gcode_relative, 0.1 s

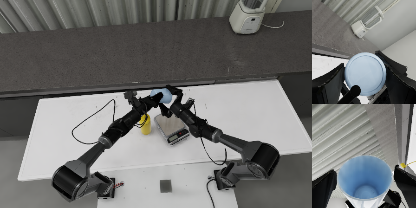R 340 -17 298, 83 56 -6, -32 38 -87, 98. L 327 24 320, 69 -72 -10, -42 -50 76, 62. Camera -131 46 1018, 51 -2 -86, -6 -100 -1

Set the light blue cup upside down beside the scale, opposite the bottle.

T1 G91 G1 X-7.5 Y-7.1 Z0.7 A0.0 B0.2 C-0.4 S99.8
T2 G91 G1 X0.0 Y0.0 Z0.0 A0.0 B0.0 C0.0 S53.4
